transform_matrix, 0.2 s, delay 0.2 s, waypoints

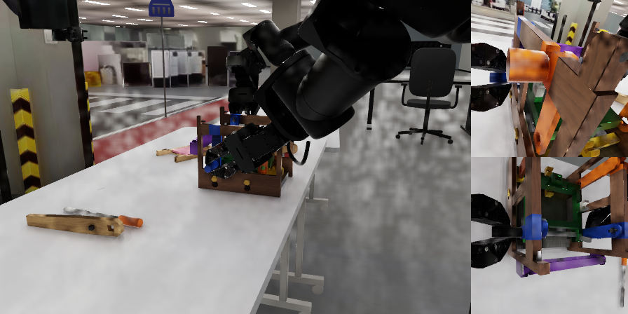R 455 -150 72, -3 54 -84, 100 -3 -5, 17. L 453 55 70, 71 -52 -47, -54 2 -84, 17. Camera 174 842 318, 27 -92 -27, -96 -28 0
right matrix: 0.056 0.998 -0.028 0.455 0.839 -0.032 0.543 -0.150 0.541 -0.054 -0.839 0.072; gripper: 0.017
left matrix: -0.450 -0.539 0.712 0.453 -0.851 0.017 -0.524 0.055 0.270 -0.842 -0.467 0.070; gripper: 0.017

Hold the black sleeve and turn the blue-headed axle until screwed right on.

right matrix: 0.229 0.931 -0.284 0.461 0.838 -0.040 0.544 -0.152 0.495 -0.363 -0.790 0.070; gripper: 0.000
left matrix: -0.505 -0.275 0.818 0.451 -0.852 0.007 -0.524 0.055 0.139 -0.961 -0.238 0.064; gripper: 0.000
